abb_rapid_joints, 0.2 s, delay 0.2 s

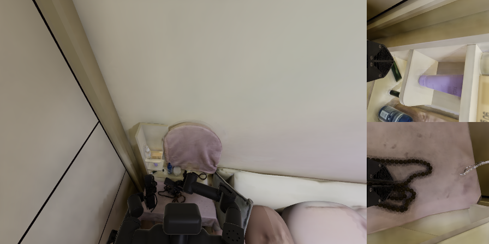R joints -57 -19 81 -95 -45 59 11, 393 105 23, 8 45 -89, 98 -17 0, 8. L joints 12 22 -1 -150 69 58 73, 410 244 226, 81 23 -54, 27 -96 1, 0. Camera -56 3 1339, 69 3 -72, 8 -100 4
T_ROB_R: MoveAbsJ [-57.2,-19.3,81.3,-95.0,-45.0,59.3,11.4], vmax, fine, tool0;
T_ROB_R: g_MoveTo 7.8;
T_ROB_L: MoveAbsJ [12.1,22.5,-0.6,-149.8,69.5,57.9,72.6], vmax, fine, tool0;
T_ROB_L: g_MoveTo 0.2;

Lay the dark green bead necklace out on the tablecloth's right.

T_ROB_R: MoveAbsJ [-59.8,-25.8,72.9,-108.7,-53.4,67.4,8.5], vmax, fine, tool0;
T_ROB_R: g_MoveTo 0.0;
T_ROB_L: g_MoveTo 0.0;
